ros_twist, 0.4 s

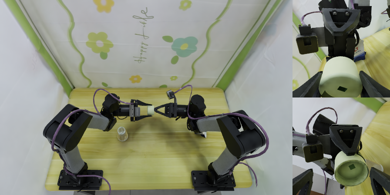R 270 -38 210, 3 100 0, 50 -1 -87, 73. L 273 -5 197, 2 -100 -2, -88 -1 -47, 46. Camera -128 24 908, 56 -2 -83, 0 -100 2

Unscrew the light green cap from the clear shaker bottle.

right_twist: {linear: {x: 0.000, y: 0.000, z: 0.000}, angular: {x: 0.00, y: 0.00, z: 0.00}}
right_gripper: {position: 0.074}
left_twist: {linear: {x: 0.001, y: 0.001, z: 0.000}, angular: {x: 0.00, y: 0.00, z: 0.02}}
left_gripper: {position: 0.027}
